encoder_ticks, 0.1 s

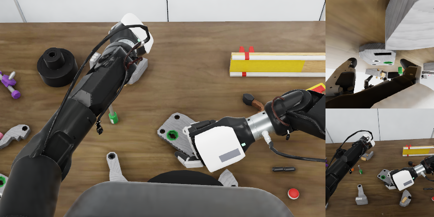R joints -59 -32 88 22 -103 -5 -58, 425 -27 27, 54 48 -69, -68 73 -2, 90, tips -5 82 187, -4 192 181, -14 122 115, -33 124 111, -52 127 109. L joints -48 10 -34 42 86 -7 -39, 635 152 45, 12 52 -84, 85 -49 -18, 63, tips 9 98 185, 8 181 179, 17 123 114, 36 124 110, 55 127 108. Camera -5 -6 864, 52 5 -85, 0 -100 -6
1372,1679,3051,2300,880,1994,1391,90,-5,82,187,-4,192,181,-14,122,115,-33,124,111,-52,127,109,1501,2157,1661,2526,3031,1972,1601,63,9,98,185,8,181,179,17,123,114,36,124,110,55,127,108

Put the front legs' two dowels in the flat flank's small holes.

1372,1679,3051,2300,880,1994,1391,96,-5,83,187,-4,191,181,-14,122,115,-33,124,111,-52,127,109,1506,2156,1656,2542,3037,1976,1619,70,9,99,185,8,181,179,17,123,114,36,124,110,55,127,108
